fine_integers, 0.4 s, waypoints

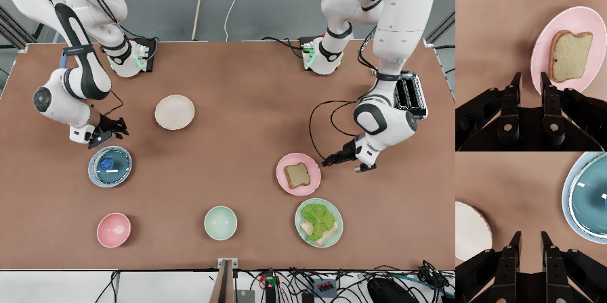R 461 -436 148, -12 21 -97, 45 -86 -24, 28. L 577 447 78, 12 -41 -90, 25 -87 43, 28. Camera 863 22 1042, -34 -1 -94, 0 100 -1
46128,-43596,14801,-28227,-6929,923,2793,57704,44664,7764,26775,3739,820,2842

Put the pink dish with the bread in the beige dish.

39672,-39686,16994,-27171,-7126,1366,2820,57589,44755,7835,26796,3758,818,2768
